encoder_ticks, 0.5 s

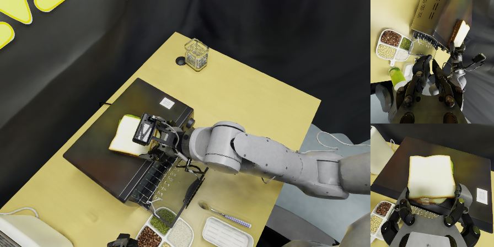R joints -67 -89 65 -106 -92 8 58, 540 -45 223, 84 23 -49, 30 -95 6, 106. L joints -14 -14 13 -124 -84 38 -4, 414 170 286, 43 -51 -75, 48 -57 67, 0. Camera 327 67 765, 25 -36 -90, -83 -56 0
1282,1034,2782,846,1005,2134,2713,106,1891,1885,2195,642,1092,2485,2005,0

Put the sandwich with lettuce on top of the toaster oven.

1285,1034,2784,850,1008,2132,2714,121,1891,1885,2195,642,1092,2485,2005,0
